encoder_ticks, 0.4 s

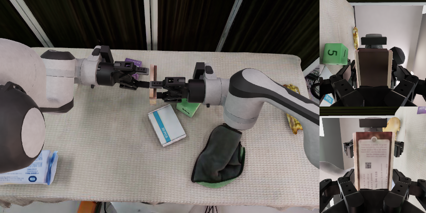R joints -64 88 73 -124 14 144 -71, 520 39 167, -7 100 -1, -1 -1 -100, 68. L joints 4 39 4 -111 -84 84 16, 559 63 167, -2 -100 0, 0 0 100, 85. Camera 204 0 843, 36 2 -93, 9 -100 1
1323,3047,2873,637,2205,3687,1235,68,2089,2489,2098,781,1090,3000,2225,85

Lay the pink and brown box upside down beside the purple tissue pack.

1323,3047,2873,637,2205,3687,1235,28,2082,2491,2091,783,1080,3009,2223,85
